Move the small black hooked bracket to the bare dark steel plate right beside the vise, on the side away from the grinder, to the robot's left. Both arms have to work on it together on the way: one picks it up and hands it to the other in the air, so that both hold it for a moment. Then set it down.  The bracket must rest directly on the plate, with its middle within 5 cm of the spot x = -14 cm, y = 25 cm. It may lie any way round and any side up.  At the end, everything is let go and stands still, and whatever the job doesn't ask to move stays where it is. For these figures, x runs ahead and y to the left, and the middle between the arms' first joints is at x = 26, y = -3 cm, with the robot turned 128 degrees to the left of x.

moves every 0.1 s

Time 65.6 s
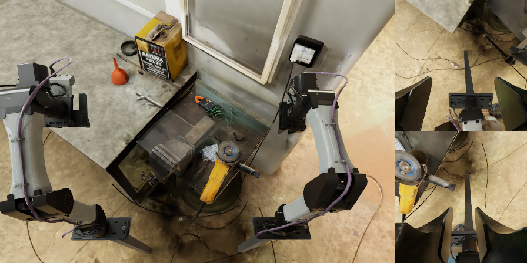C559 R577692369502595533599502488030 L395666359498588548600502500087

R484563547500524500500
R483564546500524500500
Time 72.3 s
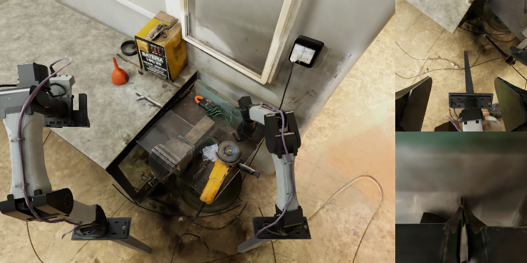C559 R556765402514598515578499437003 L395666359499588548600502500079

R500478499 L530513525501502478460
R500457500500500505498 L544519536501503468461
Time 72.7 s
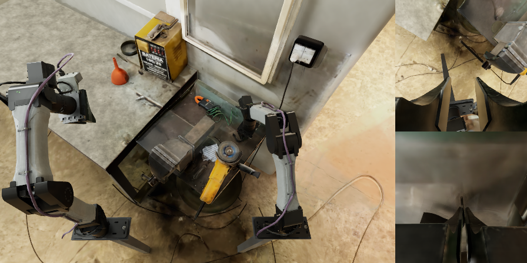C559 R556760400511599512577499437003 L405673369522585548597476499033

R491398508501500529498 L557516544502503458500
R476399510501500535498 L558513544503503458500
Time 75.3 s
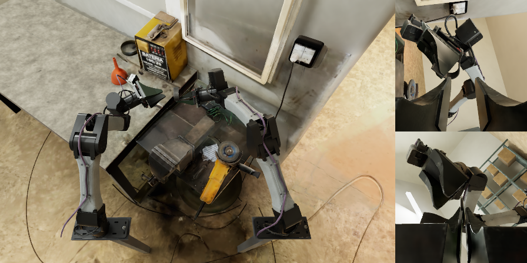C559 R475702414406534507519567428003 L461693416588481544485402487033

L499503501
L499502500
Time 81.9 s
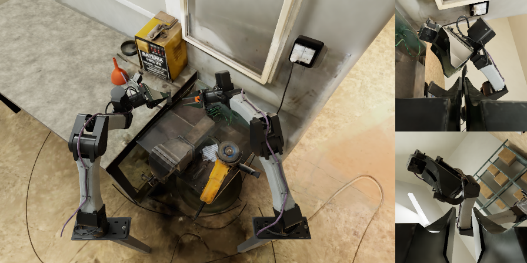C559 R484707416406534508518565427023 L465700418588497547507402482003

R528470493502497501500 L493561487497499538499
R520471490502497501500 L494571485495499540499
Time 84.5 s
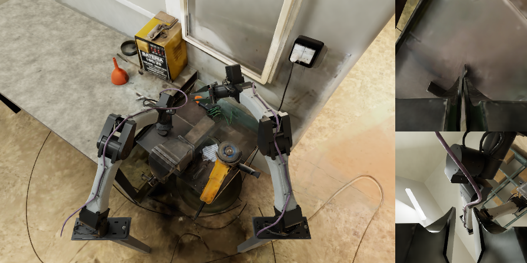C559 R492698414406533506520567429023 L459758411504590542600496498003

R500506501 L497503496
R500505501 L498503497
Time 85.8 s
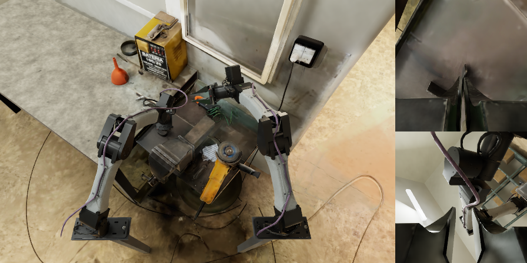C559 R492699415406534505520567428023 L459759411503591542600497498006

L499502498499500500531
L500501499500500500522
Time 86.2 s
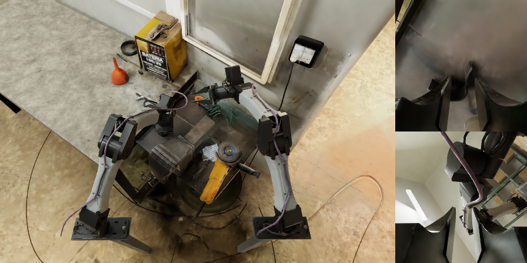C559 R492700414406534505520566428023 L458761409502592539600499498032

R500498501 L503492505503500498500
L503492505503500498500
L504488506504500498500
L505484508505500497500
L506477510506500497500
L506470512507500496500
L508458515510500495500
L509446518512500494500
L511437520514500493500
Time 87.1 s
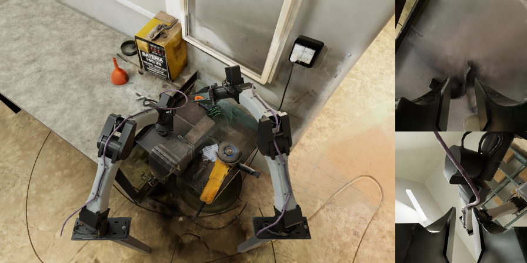C559 R492700414406534505520566428023 L458758410503591541600498498032

L511433520515500492500
L509441517513500493500
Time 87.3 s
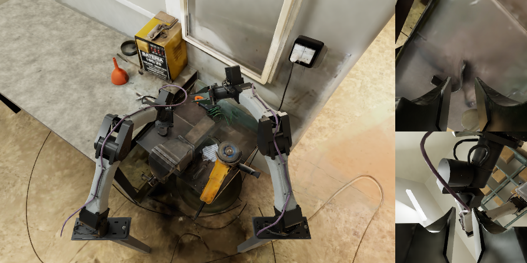C559 R492700414406534505520566428023 L459751412504589545600496498032

L507450514511500494500
L506460511509500495500
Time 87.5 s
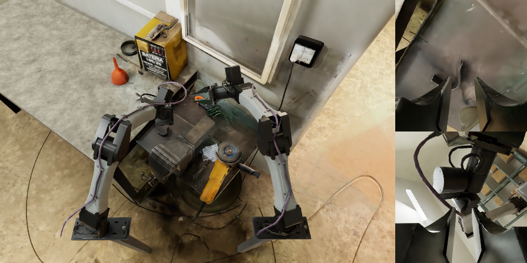C559 R492700414406534505520566428023 L459748413505588547600495498032

L506464510508500495500
L506466509508500495500
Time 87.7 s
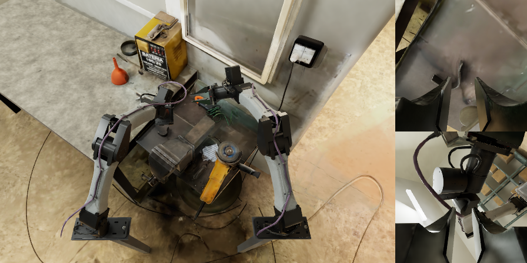C559 R492699414406534505520566428023 L459748413505588547600495498032

L506466509508500495500
L506467509508500496500
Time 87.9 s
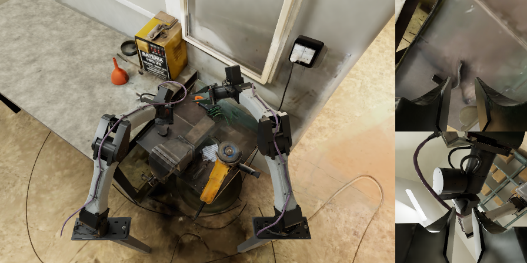C559 R492699415406534505520567428023 L459747413506588548600495498032

L505468509508500496500
L505469509507500496500
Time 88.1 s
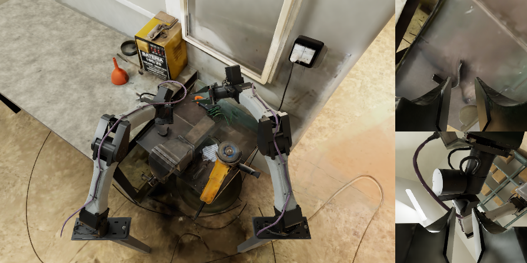C559 R492699415406534506520567428023 L459745414506587549600494498032

L505471509507500496500
L505479507505500497500
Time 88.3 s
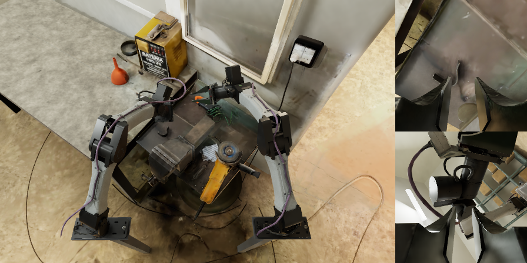C559 R492699415406534506520567428023 L460741415507585551600493498032

L503490505503500498500
L502499503
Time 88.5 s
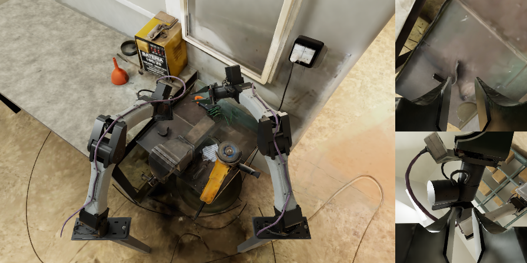C559 R492699415406534506520567428023 L460739415508585553600492498032

L502501503
L502502502
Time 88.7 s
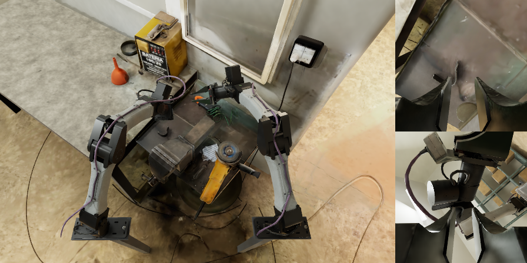C559 R492699415406534506520567428023 L460739415508584553600492498032

L502502502
L501502501
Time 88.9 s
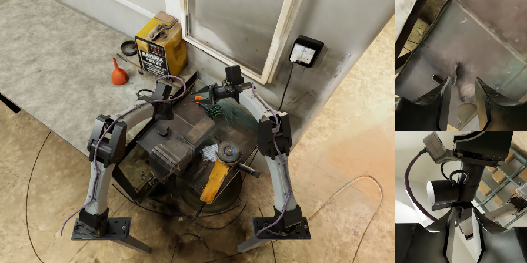C559 R492699415406534506520567428023 L460739416508584553600492498032

L501502501
L501502500
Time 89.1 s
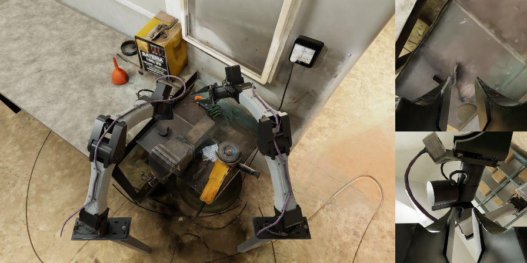C559 R492699415406534506520567428023 L460739416508584554600492498032

L501502500
L501502500
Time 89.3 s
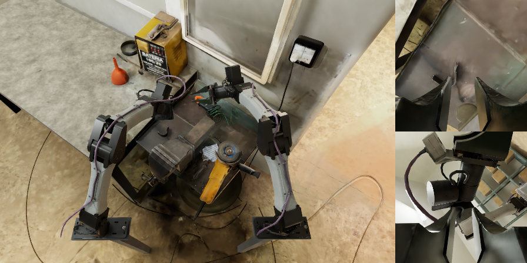C559 R492699415406534506520567428023 L460739416508584554600492498032

L500503500
L501502500
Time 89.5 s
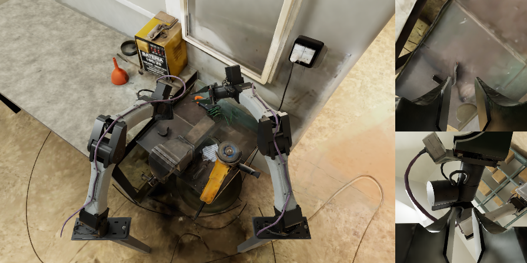C559 R492699415406534506520567428023 L460739416508584554600492498032

L500502500
L501502500
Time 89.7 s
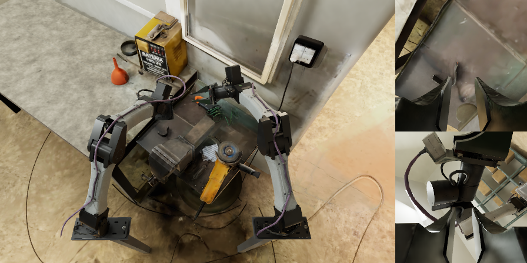C559 R492699415406534506520567428023 L460739416508584554600492498032

L500502500
L501502500
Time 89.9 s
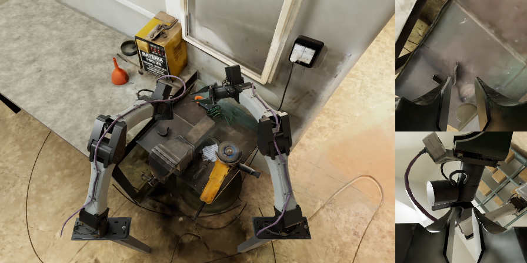C559 R492699415406534506520567428023 L460739416508584554600492498032

L500502500
L501502500
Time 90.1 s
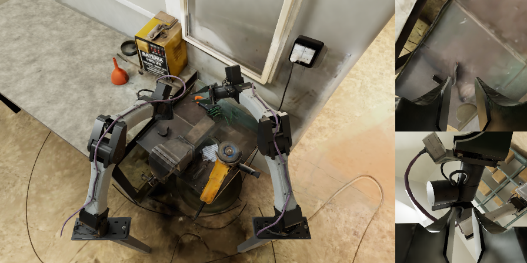C559 R492699415406534506520567428023 L460739416508584554600492498032

hold
L500502500
done
